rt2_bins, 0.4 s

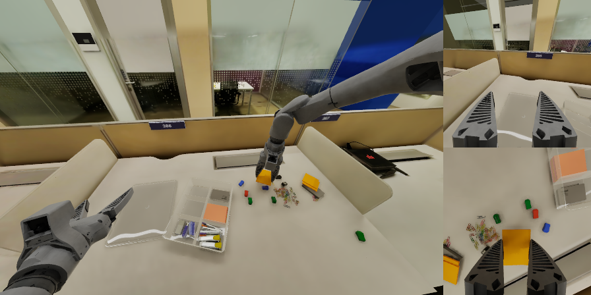R 483 -207 88, -1 0 -100, 39 92 0, 71. L 285 411 234, 86 32 -39, 35 -94 0, 119. Base. Camera 56 27 631, 78 0 -62, 0 -100 0

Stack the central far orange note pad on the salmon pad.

0 105 168 138 128 128 76 125 128 128 128 128 128 128 2 128 128 128
